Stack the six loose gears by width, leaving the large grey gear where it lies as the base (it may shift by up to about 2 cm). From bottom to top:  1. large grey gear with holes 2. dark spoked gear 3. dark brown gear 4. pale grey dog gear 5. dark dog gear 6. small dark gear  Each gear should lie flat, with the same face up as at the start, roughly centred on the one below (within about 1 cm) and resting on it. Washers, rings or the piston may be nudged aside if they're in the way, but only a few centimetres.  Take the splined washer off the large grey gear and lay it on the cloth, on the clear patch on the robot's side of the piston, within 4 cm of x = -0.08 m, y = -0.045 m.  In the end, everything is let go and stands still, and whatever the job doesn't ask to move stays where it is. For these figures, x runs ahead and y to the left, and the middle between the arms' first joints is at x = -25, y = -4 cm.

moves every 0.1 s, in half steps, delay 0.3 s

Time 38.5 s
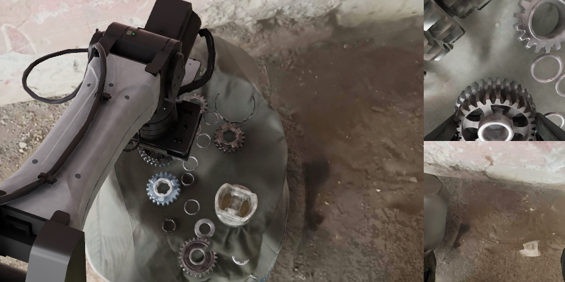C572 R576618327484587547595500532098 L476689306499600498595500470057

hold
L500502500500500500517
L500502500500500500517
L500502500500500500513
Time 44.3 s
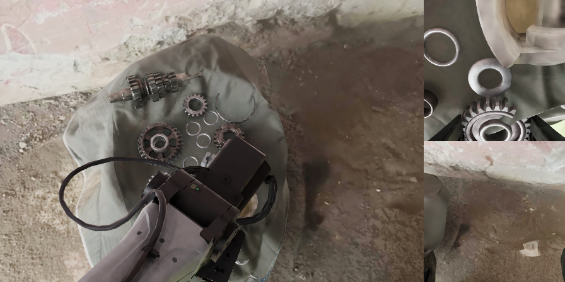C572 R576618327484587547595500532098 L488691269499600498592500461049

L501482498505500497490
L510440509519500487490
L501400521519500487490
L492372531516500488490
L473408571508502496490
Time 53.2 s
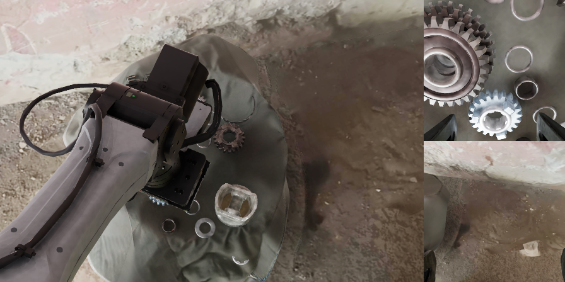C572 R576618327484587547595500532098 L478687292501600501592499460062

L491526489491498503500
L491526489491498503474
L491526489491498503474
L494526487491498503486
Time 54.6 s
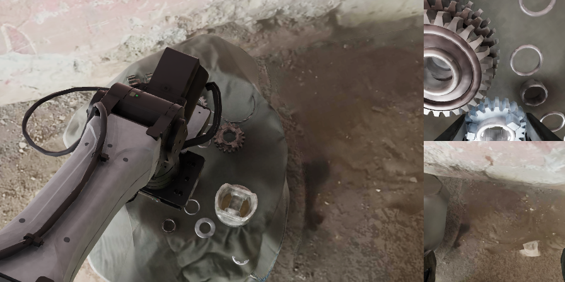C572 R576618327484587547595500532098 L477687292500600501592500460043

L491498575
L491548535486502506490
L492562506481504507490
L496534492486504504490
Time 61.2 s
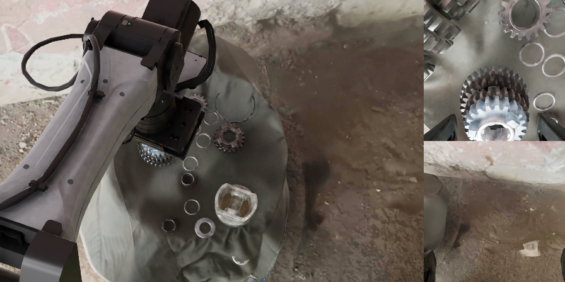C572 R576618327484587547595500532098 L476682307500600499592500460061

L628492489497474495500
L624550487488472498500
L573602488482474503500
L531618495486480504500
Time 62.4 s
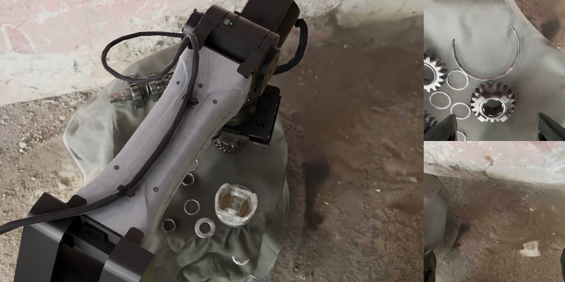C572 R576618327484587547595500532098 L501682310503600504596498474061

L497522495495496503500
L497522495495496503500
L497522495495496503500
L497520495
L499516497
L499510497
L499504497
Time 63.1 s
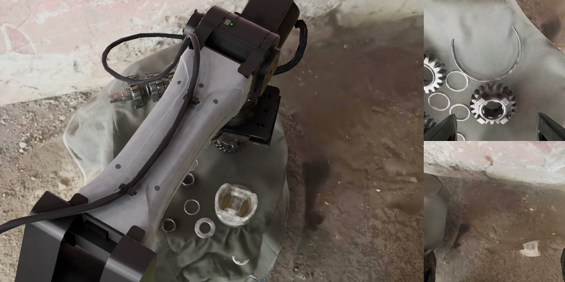C572 R576618327484587547595500532098 L501683310503600504597498474061

hold
hold
L497514497497500501500
L494528494495500503500
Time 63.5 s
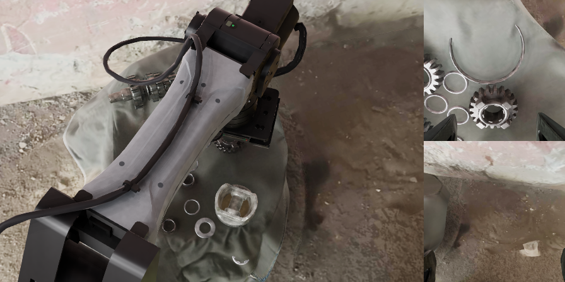C572 R576618327484587547595500532098 L500685310502600502597499475061

L492538491492500504500
L492544491490500505500
L492542491490500505500
L494538492490500505500
L496530492492502504500
L494534492492500504500
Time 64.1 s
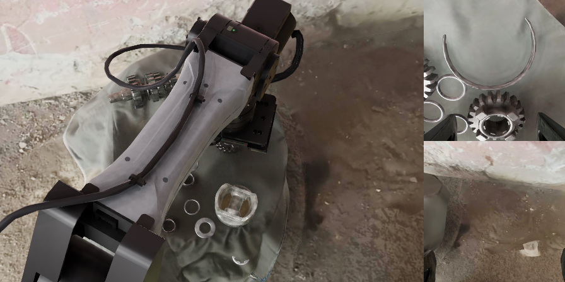C572 R576618327484587547595500532098 L499690309500600499597500476061

L494532492492500504472
L494532492492502504472
L499532491491502501485
L498534487491502503492
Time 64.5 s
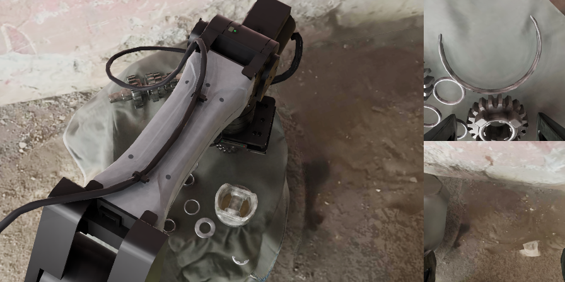C572 R576618327484587547595500532098 L499691309499600498597501476055

L497532489491502503492
L497534489491502503492
L503490497501502498490
L507448504509502492490
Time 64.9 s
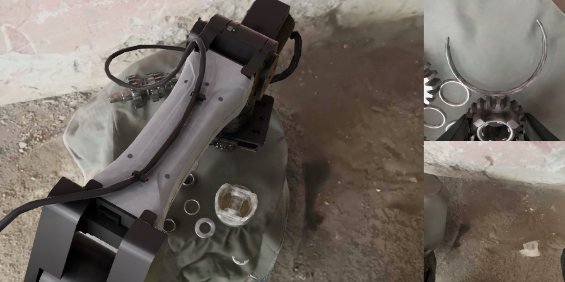C572 R576618327484587547595500532098 L499691309499600499597501476041

L504398501509502492490
L501348498509500492490
L455342496514486490490
L405364488514470490490
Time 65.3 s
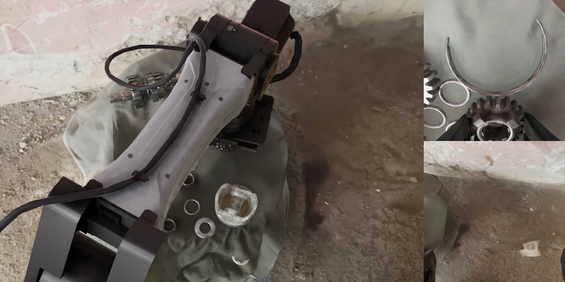C572 R576618327484587547595500532098 L499690309499600499597501476041

L368418474508460494490
L365452488510458495490
L416492500508470496490
L460516506504484499490
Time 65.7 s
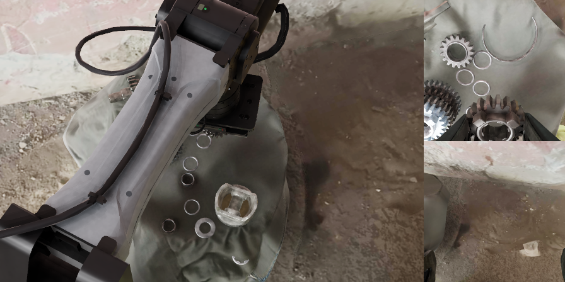C572 R576618327484587547595500532098 L491674308502600502599498484041

L497508510507494498490
L508496507507500498490
L507492504
L505488504
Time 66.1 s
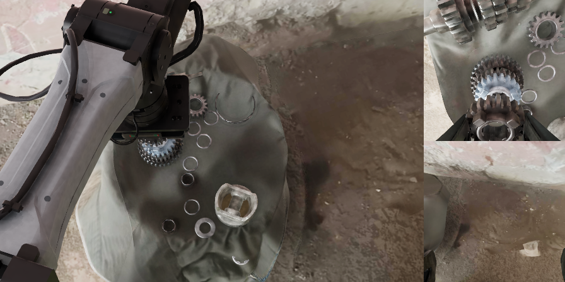C572 R576618327484587547595500532098 L475674306501600501600499502041

L506488502
L506488500
L506488500
L504488499
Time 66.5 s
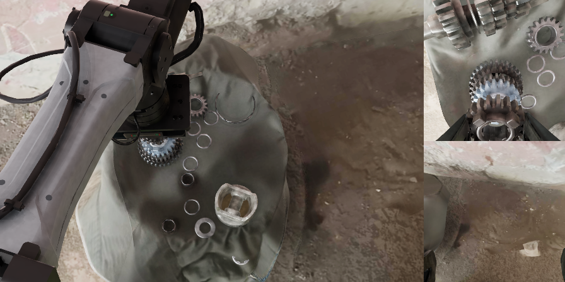C572 R576618327484587547595500532098 L475675307502600502600498502041

L506488500
L504488499
L504488499
L504488499
L504488499
L504488499
L504488499
L504490501
L502490501
L499490502
L499490502
L499490502
L499490502
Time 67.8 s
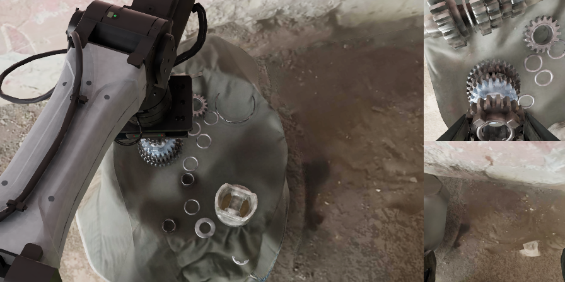C572 R576618327484587547595500532098 L476675307502600503600498501041

L499490502
L499490502
L499490502
L499490502
L499494502
L500496500
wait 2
L499504497497500501490
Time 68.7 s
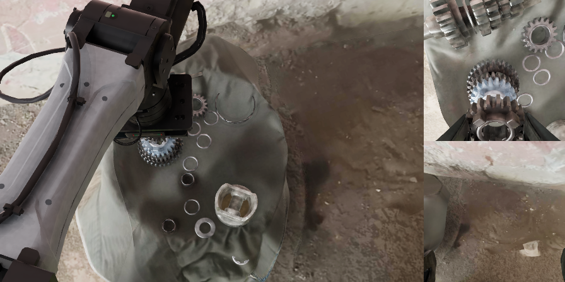C572 R576618327484587547595500532098 L476674307502600504600498501041

L499510496
L499510496
L499516496495500503490
L499522496495500503490
L499524496493500502490
L497530495492500504490
L497536495491500503490
L497538495490500505490
L498544493488500505490
L496550492486500504490
L496552492486500506490
L496554492486500506490
L497554491486500506490
L496550492486500506490
L497552491486500506490
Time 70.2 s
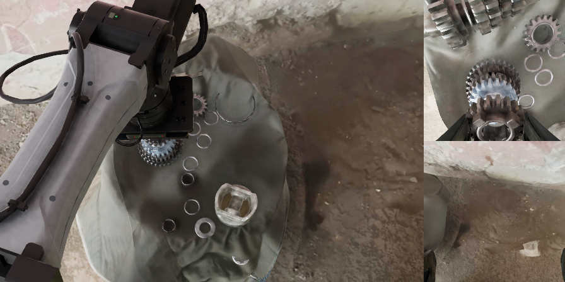C572 R576618327484587547595500532098 L476676307502600502600498501041

L497552491486500506490
L497550491486500504490
L497550491486500504490
L497552491486500506490
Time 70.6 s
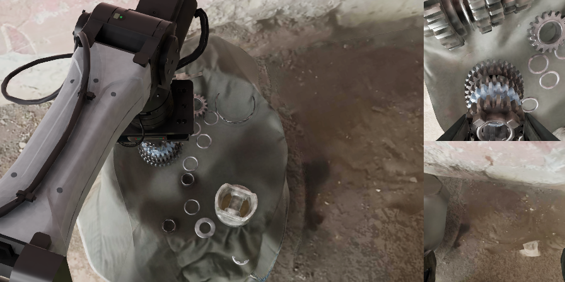C572 R576618327484587547595500532098 L476679306501600499600499501041

L497552491486500506490
L495556488486500506490
L500500500500500500490
hold
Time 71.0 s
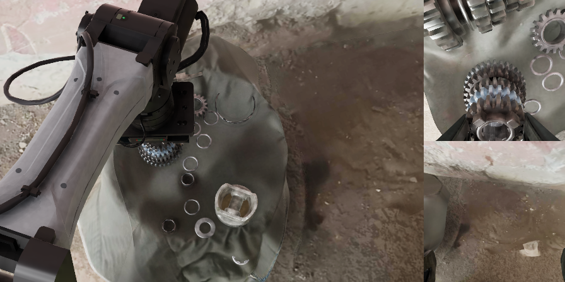C572 R576618327484587547595500532098 L476680306500600498600500501041

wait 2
L500502500500500500520
L500502500500500500520
L500504500500500500514
hold
L499504497
L499504497
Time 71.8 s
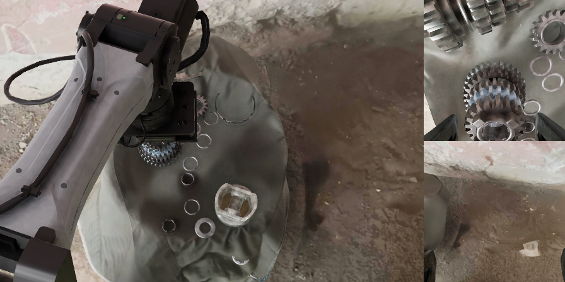C572 R576618327484587547595500532098 L476680306500600499600500501060

L500478500504500499500
L499452502509500497500
L509416511509486497500
L517394518508472496500
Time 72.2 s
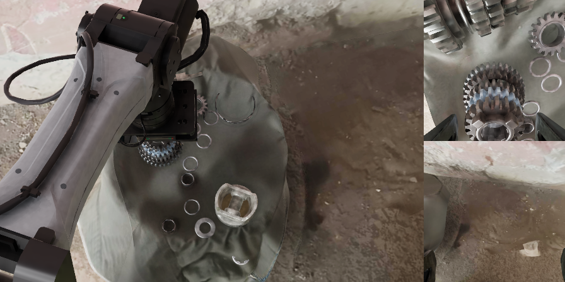C572 R576618327484587547595500532098 L476680307501600499600499501060

L540422544504440495492
L553474557494414494492
L551562550479408493495
L540620538470412497500
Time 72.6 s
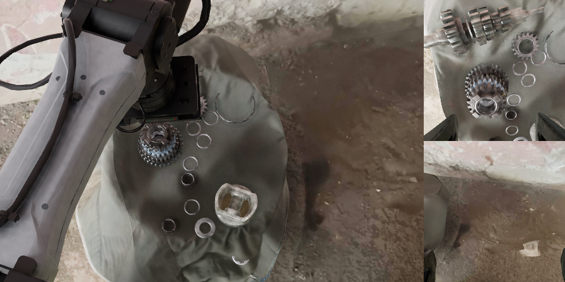C572 R576618327484587547595500532098 L478668310503600507600496506060

L515646507468438500500
L506640502479462501500
L495622488482480505500
L503586505493488502500
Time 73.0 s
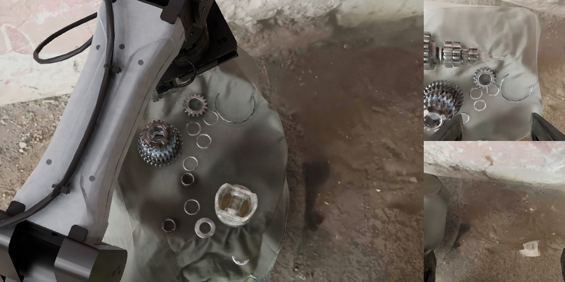C572 R576618327484587547595500532098 L488665323506599513588489545052

L507540517503494499500
L505528512
L501530503
L499530497493498502500
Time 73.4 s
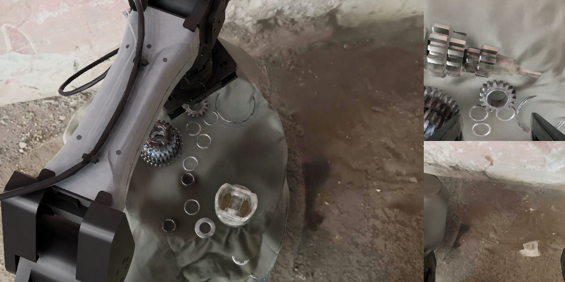C572 R576618327484587547595500532098 L487682320502600502583497556052

L499530496493498502500
L499530496493500502500
L499530496492500504500
L497530495492500504500
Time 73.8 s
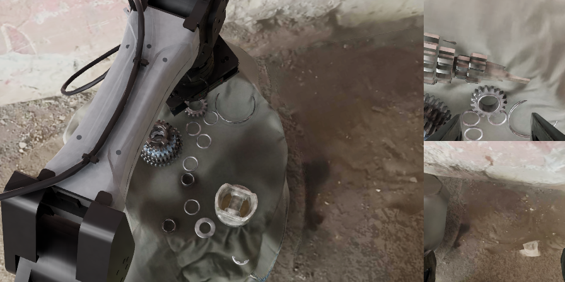C572 R576618327484587547595500532098 L488682323503600505582494557052

L497530495493500502500
L498532493492500504500
L498532493492500504500
L498532493491500503500
L498532493491500503500
L498532493491500503500
L496536492491500503500
L496538492491500503500
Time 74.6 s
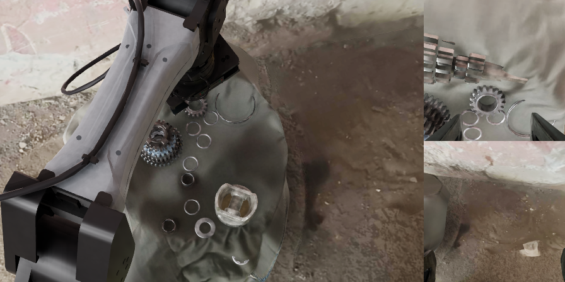C572 R576618327484587547595500532098 L488681323503600506582494557052

L496536492491500503500
L496532492491500503500
L496532492492500504500
L496530492492500504500
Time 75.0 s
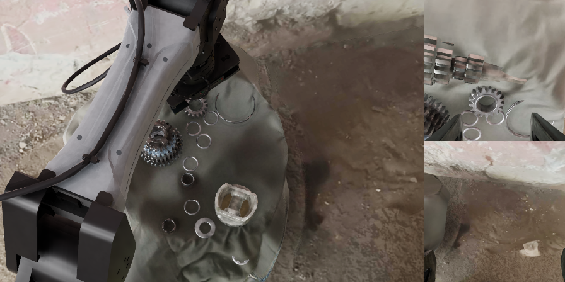C572 R576618327484587547595500532098 L489681323503600506582494557052

L496528492492500504500
L496528492492500504500
L496528492492500504500
L496528492492500504500
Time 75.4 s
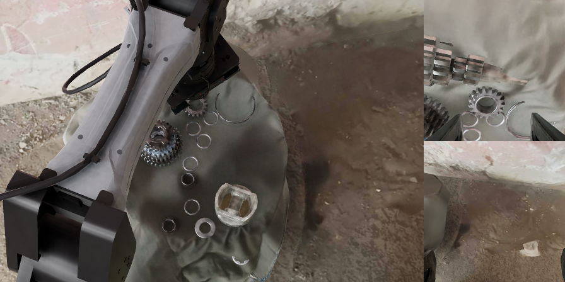C572 R576618327484587547595500532098 L489682323503600506582494557052

L496528492492500504500
L496544486488500505500
L493556481486500506500
L493560481486500506500
L493560481486500506500
L496554486488500505500
L495552488490500505500
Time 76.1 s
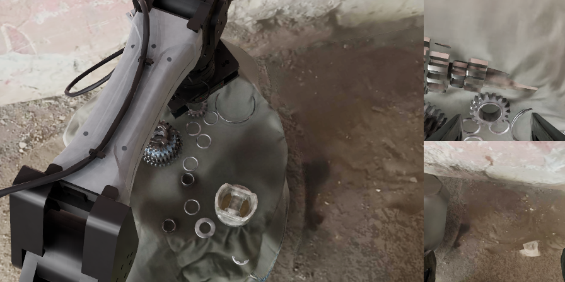C572 R576618327484587547595500532098 L488686322502600502582498557052

L497544489491500503500
L495544488491500503500
L495542488491500503473
L495542488491500503473
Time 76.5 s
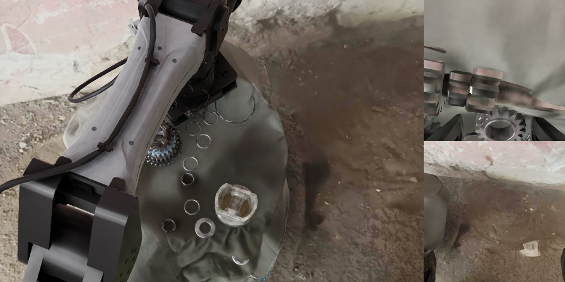C572 R576618327484587547595500532098 L487691320500600498582501557052

L492542485490500505486
L490542484490498505491
L490542484490500505491
L491542482488500505492
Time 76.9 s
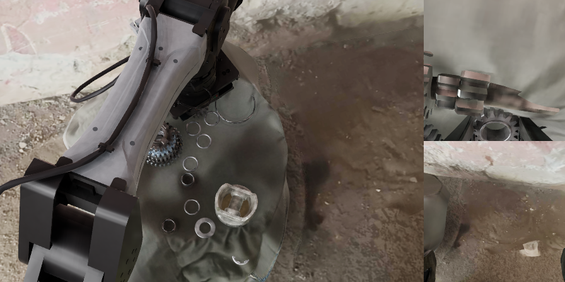C572 R576618327484587547595500532098 L488691321501600499582500557034

L494496492497498501490
L497450501509498497490
L498402499512500495490
L497356497512500495490
L480334479514500496490
L458340453512500495490
